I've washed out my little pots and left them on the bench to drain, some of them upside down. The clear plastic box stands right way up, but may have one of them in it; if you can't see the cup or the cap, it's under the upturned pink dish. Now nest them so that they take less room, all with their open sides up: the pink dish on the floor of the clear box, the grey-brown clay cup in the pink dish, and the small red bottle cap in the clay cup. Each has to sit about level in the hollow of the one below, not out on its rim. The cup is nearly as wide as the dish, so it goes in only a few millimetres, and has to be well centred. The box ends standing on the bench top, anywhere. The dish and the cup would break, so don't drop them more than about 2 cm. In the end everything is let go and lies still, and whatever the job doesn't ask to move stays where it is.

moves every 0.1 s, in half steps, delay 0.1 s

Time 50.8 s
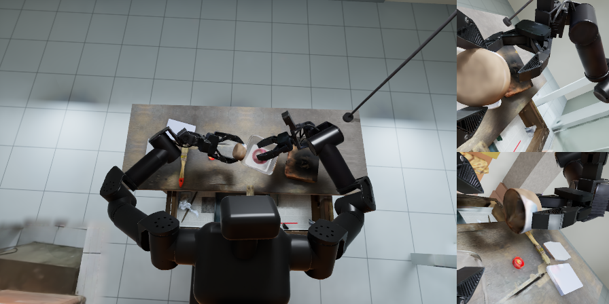C570 R530787351411540480512564576092e615753288 L517781350592536486470545416074e404750295

R490478495480522527500 L512500497496494474490e519540479
R490480495480522527500 L512500495496494474490e521542479
R490482495481522525500 L514502495497494476490
R494486496489514517500 L510502495497496484490
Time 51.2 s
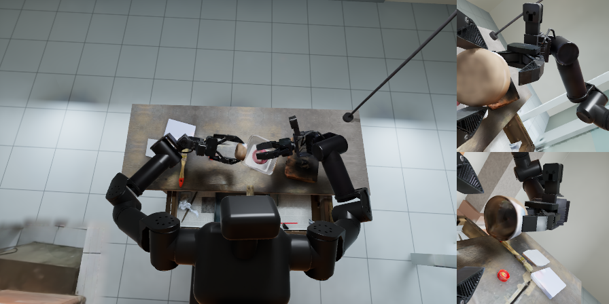C570 R528783350403521491510577563092e614760281 L519780350598519490481549415074e407756292

R496488496489510515500 L508500498497496486490
R494486498489510515500 L506496498499496486490
R494488498489512515500 L508500498499496486490
R496490498491510513500 L508500498499498488490
